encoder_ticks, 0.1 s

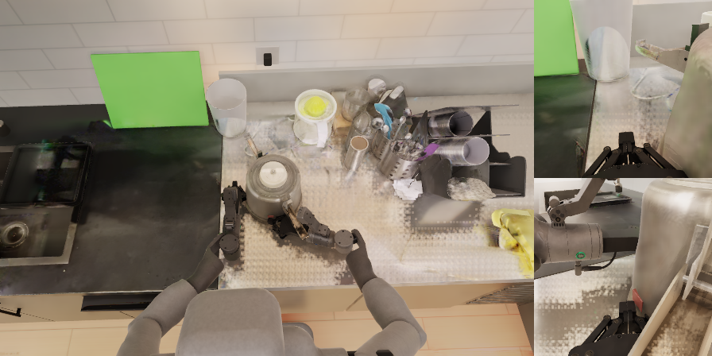R joints 20 33 -41 -67 34 -16 46, 469 -56 48, 38 91 -14, 92 -38 1, 0. L joints -25 12 52 -70 -34 -5 38, 615 62 56, 99 -5 -15, -5 -100 1, 0. Camera 4 -46 1222, 47 0 -88, -3 -100 -1
2276,2421,1585,1282,2429,1860,2569,0,1759,2184,2644,1250,1659,1990,2483,0

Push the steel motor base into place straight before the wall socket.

2296,2415,1604,1292,2440,1858,2559,0,1750,2164,2656,1252,1661,1984,2468,0
